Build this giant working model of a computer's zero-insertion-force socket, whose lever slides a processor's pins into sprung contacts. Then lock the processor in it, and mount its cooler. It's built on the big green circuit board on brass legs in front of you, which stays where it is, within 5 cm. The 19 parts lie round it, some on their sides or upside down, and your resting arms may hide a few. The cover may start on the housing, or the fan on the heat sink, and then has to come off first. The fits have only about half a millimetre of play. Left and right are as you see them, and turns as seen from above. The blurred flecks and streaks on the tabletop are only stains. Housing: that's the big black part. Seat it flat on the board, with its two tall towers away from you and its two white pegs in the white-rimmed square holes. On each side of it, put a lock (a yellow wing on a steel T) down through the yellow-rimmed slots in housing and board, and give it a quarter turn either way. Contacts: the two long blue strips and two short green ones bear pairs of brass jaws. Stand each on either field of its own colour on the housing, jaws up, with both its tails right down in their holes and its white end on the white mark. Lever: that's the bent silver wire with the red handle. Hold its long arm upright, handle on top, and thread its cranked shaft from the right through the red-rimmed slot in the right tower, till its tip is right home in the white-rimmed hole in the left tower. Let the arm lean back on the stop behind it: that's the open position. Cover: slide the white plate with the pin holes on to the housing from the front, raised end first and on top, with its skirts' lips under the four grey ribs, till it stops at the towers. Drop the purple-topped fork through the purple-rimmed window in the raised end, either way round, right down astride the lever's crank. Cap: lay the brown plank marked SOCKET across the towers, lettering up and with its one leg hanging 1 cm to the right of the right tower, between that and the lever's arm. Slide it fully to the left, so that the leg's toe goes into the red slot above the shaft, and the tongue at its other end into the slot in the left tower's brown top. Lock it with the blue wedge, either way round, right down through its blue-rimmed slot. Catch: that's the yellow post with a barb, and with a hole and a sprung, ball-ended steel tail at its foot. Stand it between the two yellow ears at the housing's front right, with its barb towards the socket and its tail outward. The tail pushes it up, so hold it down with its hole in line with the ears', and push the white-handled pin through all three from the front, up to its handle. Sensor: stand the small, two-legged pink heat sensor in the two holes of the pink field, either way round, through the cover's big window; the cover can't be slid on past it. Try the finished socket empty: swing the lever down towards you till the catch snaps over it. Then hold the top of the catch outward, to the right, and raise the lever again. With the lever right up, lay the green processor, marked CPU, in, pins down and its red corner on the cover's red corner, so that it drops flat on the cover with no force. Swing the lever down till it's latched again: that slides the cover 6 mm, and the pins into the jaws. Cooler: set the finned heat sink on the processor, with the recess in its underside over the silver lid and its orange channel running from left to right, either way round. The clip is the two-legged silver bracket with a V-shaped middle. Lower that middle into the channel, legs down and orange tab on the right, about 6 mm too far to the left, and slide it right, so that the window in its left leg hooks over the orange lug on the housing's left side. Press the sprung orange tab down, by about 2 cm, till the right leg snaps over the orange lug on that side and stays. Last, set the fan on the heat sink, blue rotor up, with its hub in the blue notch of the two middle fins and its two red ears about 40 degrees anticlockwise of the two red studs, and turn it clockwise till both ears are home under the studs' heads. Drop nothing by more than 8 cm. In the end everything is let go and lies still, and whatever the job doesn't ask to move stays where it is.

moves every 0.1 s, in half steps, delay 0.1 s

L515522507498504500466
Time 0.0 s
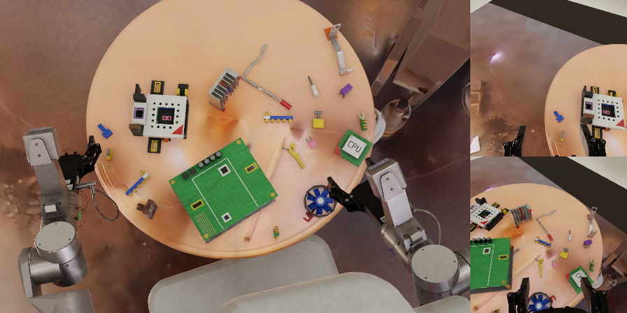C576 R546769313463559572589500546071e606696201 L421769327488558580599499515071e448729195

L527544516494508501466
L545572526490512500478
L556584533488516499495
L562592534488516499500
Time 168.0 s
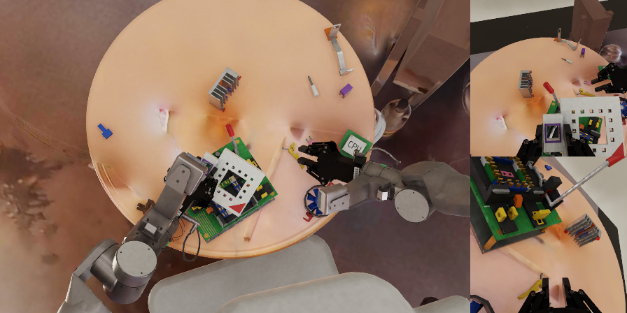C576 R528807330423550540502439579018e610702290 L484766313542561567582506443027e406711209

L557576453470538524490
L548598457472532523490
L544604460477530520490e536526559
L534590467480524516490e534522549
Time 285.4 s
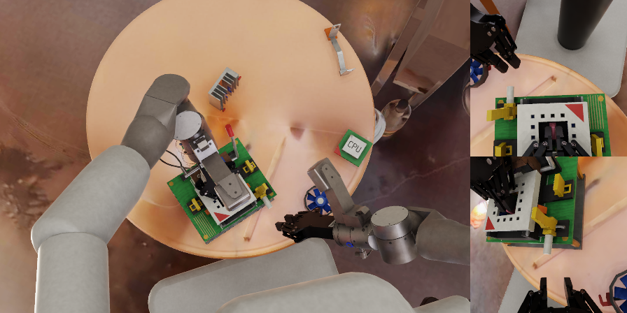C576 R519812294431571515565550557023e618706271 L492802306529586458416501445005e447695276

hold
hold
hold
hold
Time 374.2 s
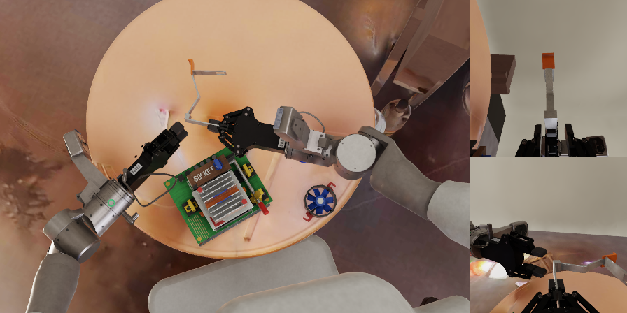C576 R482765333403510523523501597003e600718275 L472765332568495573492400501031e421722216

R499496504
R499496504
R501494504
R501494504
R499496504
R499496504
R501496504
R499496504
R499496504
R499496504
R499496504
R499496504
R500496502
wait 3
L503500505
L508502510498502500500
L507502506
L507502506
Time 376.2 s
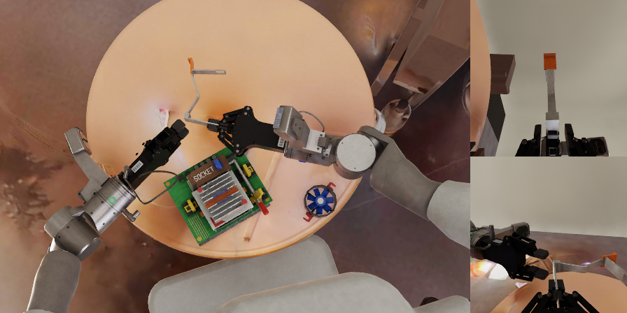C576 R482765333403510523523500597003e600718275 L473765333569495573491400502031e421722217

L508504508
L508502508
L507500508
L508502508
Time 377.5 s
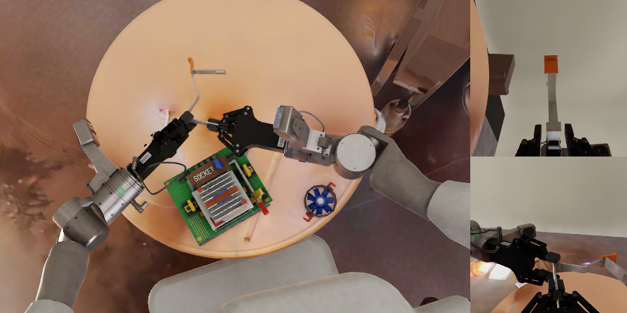C576 R482765333403510523523500597003e600718275 L476765337569496572491400502031e423723220

L502500500500500500476
L500500500500500500487
L500502500500500500489
L500502500500500500489
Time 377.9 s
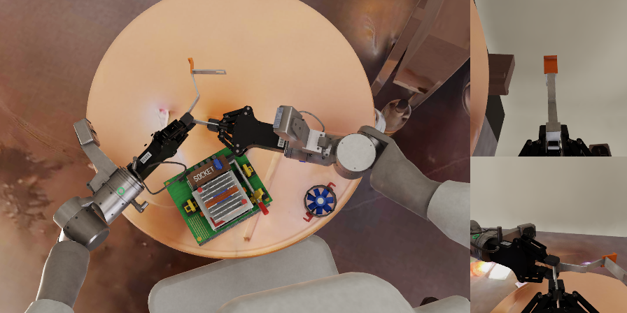C576 R482765333403510523523500597003e600718275 L476765337569495572491400502019e423723221

L500502500500500500489
R500500500502500502514
R500500500502500502507
hold
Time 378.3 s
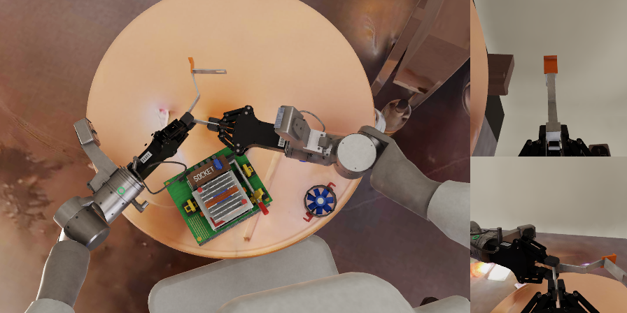C576 R482765333403509523524500597007e600718275 L476765337569495572491400502019e424723221

hold
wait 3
R507500497
R511498496
R519498496
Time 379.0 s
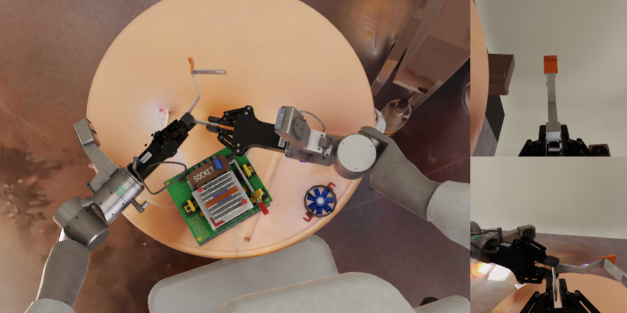C576 R482765333403508523523500597009e601718275 L476765337569495572491400502019e423723221

R522498495
R528498494 L500492490505504513490
R533498491 L502482480512508529490
R541498491 L502468472519512543490
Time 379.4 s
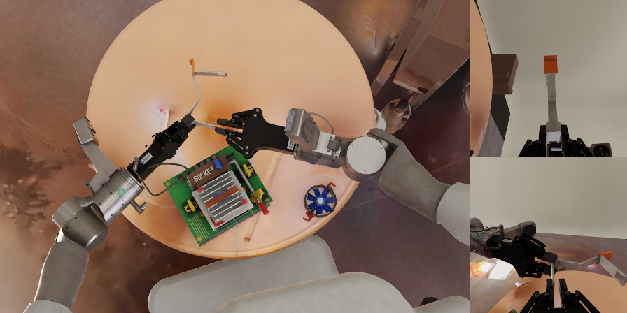C576 R487764331403508523523500597009e604716274 L477765336570499571498400500019e421722219

R548496494 L502464464521516552490
R544522493497496485500 L503466460523518554490
R538546488496490472500 L505470460525518555490
R544570485496484460500 L507480459525516555490
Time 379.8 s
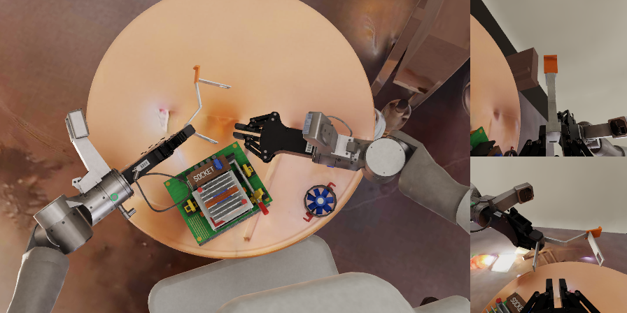C576 R495767330403515521521500598009e610712273 L476759329575516564535408483019e412716213

R551582481496482454500 L507486459525516555490
R555588481497482450500 L508492457523518554490
R553586481497480450500 L507494459523520554490e474472478
R549578484495482456500e497494514 L508494453528524549490e477470476
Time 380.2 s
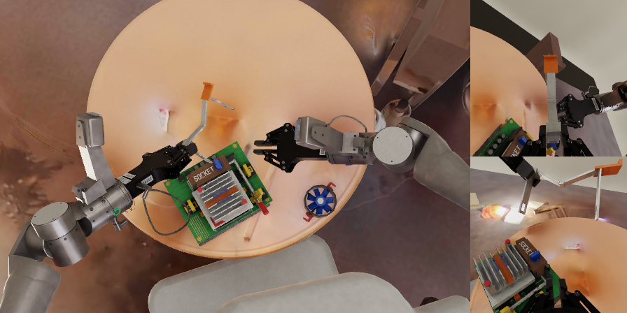C576 R505785326412547508508498600009e613708277 L477759321571537560565434462019e404708208

R545570490496484460500e491500512 L507492448531528544490
R532552493498490471500 L507508438533534538490
R521534496498494479500 L508516434536540532490
R509518496498496489500 L504554433533540528490
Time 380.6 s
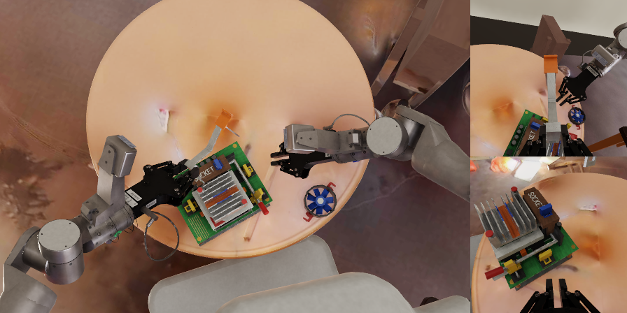C576 R514798323427568499498500600009e612707280 L478759311571544555570470435019e399702204

R502506498 L504586437531538527490
L501592449522528521490
L504576462515522514490
L502562480508510508490
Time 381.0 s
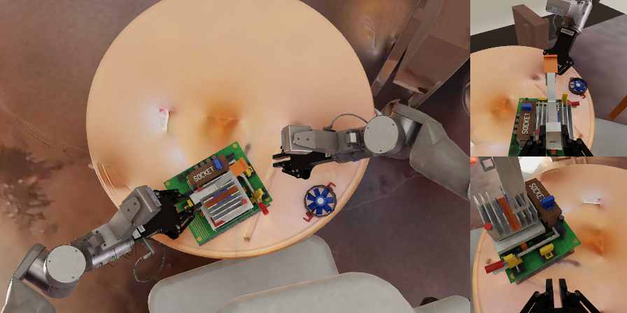C576 R515800323429570498497500600009e612707280 L479773300575547546554497416019e399702204

L501554494
L502544500
L500542500
L500532500
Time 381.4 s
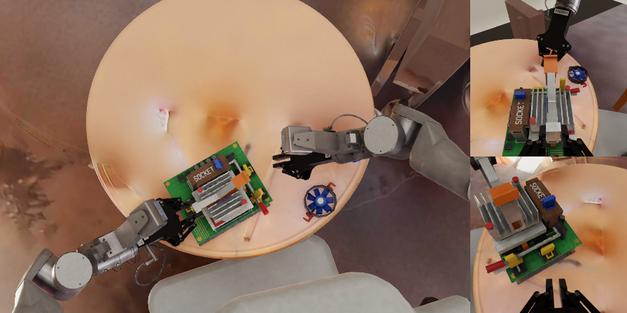C576 R515800323429570497497500600009e612707280 L479784298575547546552501414019e402706205

L502526500e518520500
L502512500e513514499
hold
hold
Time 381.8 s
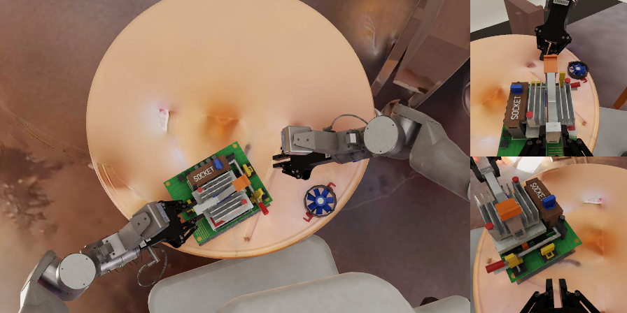C576 R515800323429570497496500600009e612707281 L479788298575548545551501414019e405709206

hold
L500502502498502500490
L497504503
L499504506
L500506502
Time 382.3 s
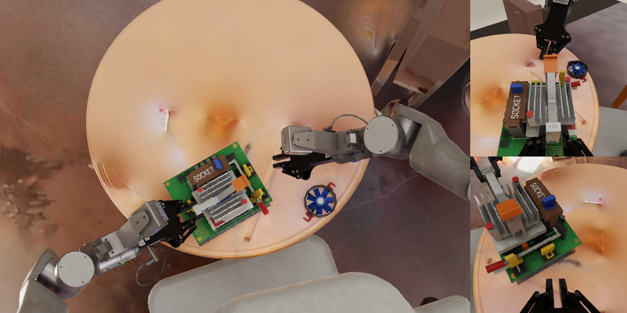C576 R515800323429570497496500600009e612707281 L478789298576548544551500414019e405709206

L502506500
L502506500
L502506500
L502506500
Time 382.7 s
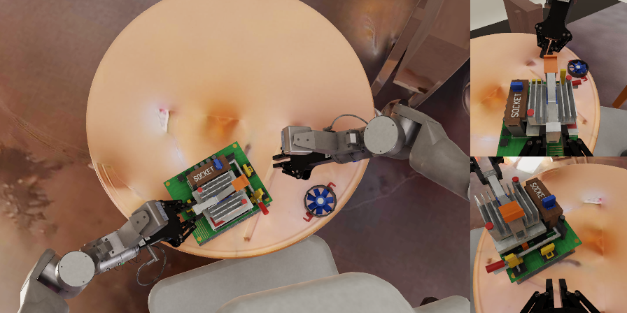C576 R515800323429570497496500600009e612707281 L478790298576548545551500414019e405710207

L502506500
L502506500
L500506502
L502506502
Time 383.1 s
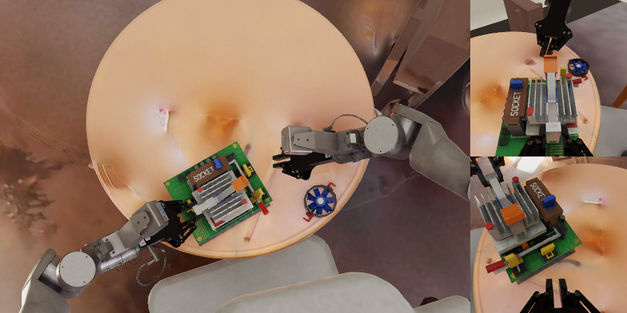C576 R515800323429570497496500600009e612707281 L478791298576548545551500414019e406710207

L502506500
L502506500
L500506500
L500508500
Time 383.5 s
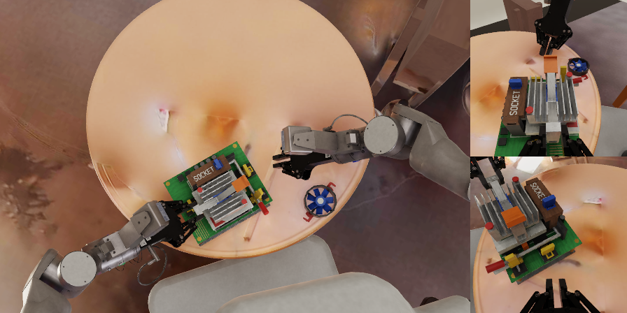C576 R515800323429570497496500600009e612707281 L479792299576548544551500414019e406711207

L500508502
L500508500
L500506500
hold
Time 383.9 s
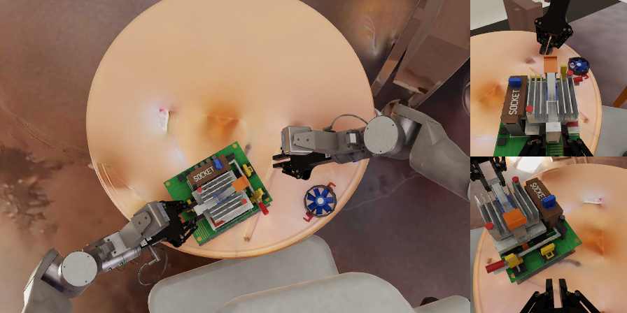C576 R515800323429570497496500600009e612707281 L479793299576547545551500414019e407712208

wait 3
L500504500498498500490
L502506498
L502508498
L502508500
